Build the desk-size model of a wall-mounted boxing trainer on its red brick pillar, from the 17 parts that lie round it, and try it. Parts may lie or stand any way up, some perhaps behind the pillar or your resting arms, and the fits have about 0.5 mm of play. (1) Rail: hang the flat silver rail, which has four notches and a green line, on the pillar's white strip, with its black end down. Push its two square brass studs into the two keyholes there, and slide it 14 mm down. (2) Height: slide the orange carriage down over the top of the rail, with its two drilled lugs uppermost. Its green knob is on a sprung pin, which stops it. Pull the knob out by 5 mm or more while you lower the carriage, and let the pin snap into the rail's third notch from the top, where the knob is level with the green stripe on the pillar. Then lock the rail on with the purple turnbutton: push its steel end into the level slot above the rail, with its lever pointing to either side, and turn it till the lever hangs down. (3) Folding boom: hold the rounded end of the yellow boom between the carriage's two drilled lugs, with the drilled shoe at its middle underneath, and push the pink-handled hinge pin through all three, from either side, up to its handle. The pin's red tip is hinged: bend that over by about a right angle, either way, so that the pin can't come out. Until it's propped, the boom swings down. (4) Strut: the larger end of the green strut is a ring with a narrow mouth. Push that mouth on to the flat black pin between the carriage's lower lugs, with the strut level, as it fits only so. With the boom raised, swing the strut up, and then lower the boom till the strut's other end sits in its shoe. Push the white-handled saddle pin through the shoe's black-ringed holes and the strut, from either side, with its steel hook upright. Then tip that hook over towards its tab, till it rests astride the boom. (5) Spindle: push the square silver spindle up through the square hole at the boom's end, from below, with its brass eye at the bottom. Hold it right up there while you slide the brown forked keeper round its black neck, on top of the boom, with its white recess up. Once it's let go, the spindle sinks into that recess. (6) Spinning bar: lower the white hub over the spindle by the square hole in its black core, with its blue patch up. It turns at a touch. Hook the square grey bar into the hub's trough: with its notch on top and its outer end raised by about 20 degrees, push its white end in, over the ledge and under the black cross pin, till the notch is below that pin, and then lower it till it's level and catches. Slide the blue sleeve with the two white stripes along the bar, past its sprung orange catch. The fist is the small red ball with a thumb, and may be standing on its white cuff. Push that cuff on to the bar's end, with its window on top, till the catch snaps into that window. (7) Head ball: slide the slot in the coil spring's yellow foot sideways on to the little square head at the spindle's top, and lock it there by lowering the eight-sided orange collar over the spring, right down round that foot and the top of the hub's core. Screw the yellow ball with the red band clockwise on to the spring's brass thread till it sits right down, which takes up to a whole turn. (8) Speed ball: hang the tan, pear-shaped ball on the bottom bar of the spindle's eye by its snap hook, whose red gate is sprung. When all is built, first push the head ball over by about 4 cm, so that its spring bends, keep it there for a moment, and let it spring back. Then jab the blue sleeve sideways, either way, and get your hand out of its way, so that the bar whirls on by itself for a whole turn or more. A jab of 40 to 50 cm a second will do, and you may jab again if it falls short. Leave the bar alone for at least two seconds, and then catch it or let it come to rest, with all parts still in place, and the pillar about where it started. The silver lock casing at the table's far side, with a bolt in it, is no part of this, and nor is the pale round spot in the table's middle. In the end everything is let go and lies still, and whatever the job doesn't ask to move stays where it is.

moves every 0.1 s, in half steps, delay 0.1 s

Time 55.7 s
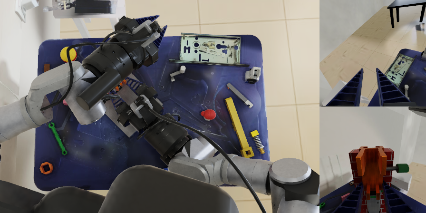C579 R469748315429499571571501571038e567703243 L503725345564536568559532426029e401699268

L468520505499534515500
L463520507494532518500
L459516509491526523500
L457516510488520527500
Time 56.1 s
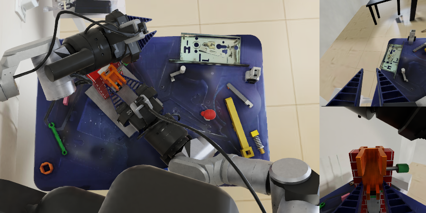C579 R469748315429499571571501571038e567703243 L497730344574546548535534413029e392677277

L460514505485512532500
L462508505485504534500
L472506494482498531500e521462520
L476502493480492531500
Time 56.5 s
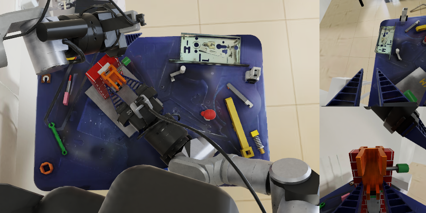C579 R469748315429499571571501571038e567703243 L488734344564568536521529407029e395656286

L486500491480490529500
L492494492482488527500
L493496487482484527500
L494498485482484527500
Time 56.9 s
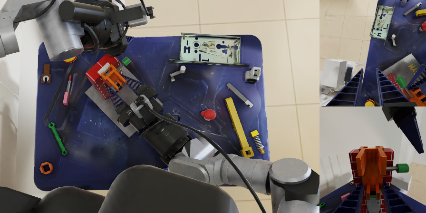C579 R469748315429499571571501571038e567703243 L484735341543586528525519405029e402653291

L496498482481484525500
L494496485481480525500
L496496484481480525500
L501496485483480522500
